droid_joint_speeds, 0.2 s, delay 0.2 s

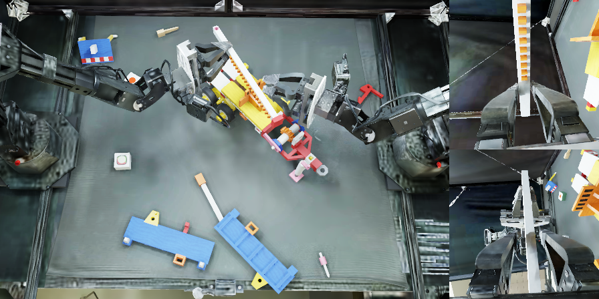R joints 11 -16 57 58 -53 52, 67 -82 238, 51 86 -9, -6 -7 -100, 31. L joints 8 3 42 -30 -51 107, 158 3 225, 50 -86 -2, -7 -2 -100, 16. Camera -362 5 993, 35 0 -93, 1 -100 0

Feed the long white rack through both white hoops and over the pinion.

[0.00, 0.00, -0.01, 0.01, 0.00, -0.01, 0.47, 0.00, 0.00, 0.00, 0.00, 0.00, 0.00, 1.00]
